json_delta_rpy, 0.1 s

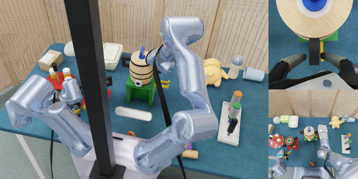R 482 -63 251, 0 25 -97, 100 -2 -1, 26, tips 3 75 131, 5 124 138, -7 87 84, -25 86 81, -44 91 80. L 284 270 65, -1 -51 -86, 59 70 -41, 17, tips 0 72 135, 1 115 142, 11 83 87, 29 84 82, 48 90 80. Camera -438 -171 1050, 67 17 -72, 24 -97 0

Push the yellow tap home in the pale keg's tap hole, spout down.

{"right": {"grip": 0.33}, "left": {"position": {"x": 1.3, "y": -11.1, "z": 4.9}, "rotation": {"roll": -2.4, "pitch": 2.4, "yaw": 2.3}, "grip": 0.06}}
